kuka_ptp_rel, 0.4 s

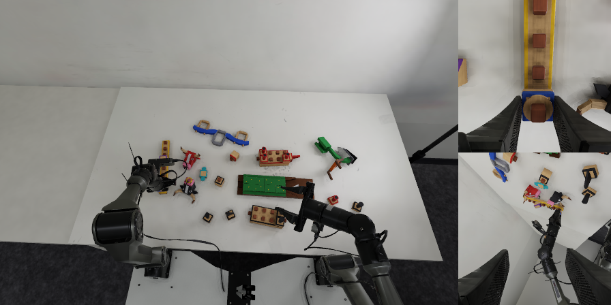R joints 8 42 -34 60 54 74, 169 -113 259, 45 77 -44, -85 23 -47, 60. L joints 8 90 -43 -3 39 3, 271 333 40, 14 2 -99, 12 -99 -1, 30. Camera -81 34 996, 48 3 -88, 4 -100 -1

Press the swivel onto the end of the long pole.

R: GRIP(60.0)
L: PTP_REL {A1 0.11, A2 0.70, A3 0.49, A4 -0.11, A5 -1.14, A6 0.21}
L: GRIP(0.0)
